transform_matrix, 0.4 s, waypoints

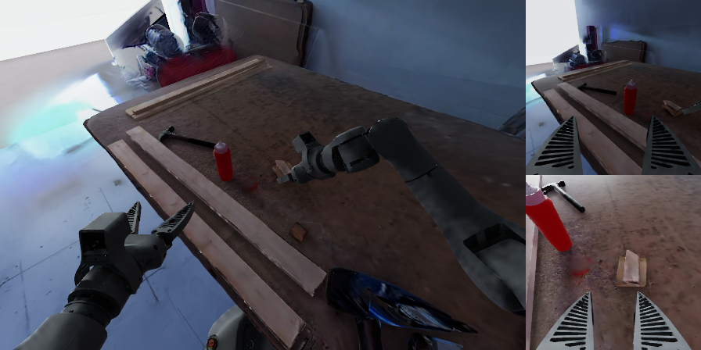R 574 -68 100, 50 29 -81, 50 -87 0, 72. L 353 258 238, 93 0 -36, 1 -100 1, 119. Base. Camera 67 24 660, 68 0 -74, 0 -100 0
right matrix: 0.703 0.501 0.504 0.574 0.407 -0.865 0.292 -0.068 0.583 0.000 -0.813 0.100; gripper: 0.072
left matrix: 0.364 0.007 0.931 0.353 0.010 -1.000 0.004 0.258 0.931 0.008 -0.364 0.238; gripper: 0.119
base: 0.000 0.000 0.000

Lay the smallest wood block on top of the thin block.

right matrix: 0.600 0.677 0.425 0.428 0.550 -0.736 0.395 -0.085 0.580 -0.003 -0.814 0.085; gripper: 0.073
base: 0.000 0.000 -0.001
